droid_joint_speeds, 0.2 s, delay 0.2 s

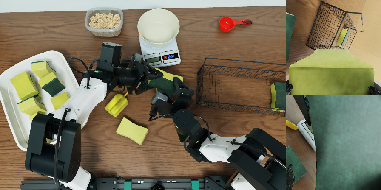R joints 47 93 20 58 31 -54, 324 -41 136, 95 23 -23, 31 -41 86, 86. L joints -16 99 62 -15 55 -56, 347 10 165, 12 -87 -47, 30 -42 86, 50. Camera 17 26 915, 34 3 -94, -1 -100 -4

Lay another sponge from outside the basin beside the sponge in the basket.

[-0.01, 0.00, 0.00, 0.02, -0.03, -0.01, 0.19, 0.00, 0.00, 0.00, 0.00, 0.00, 0.00, 0.50]
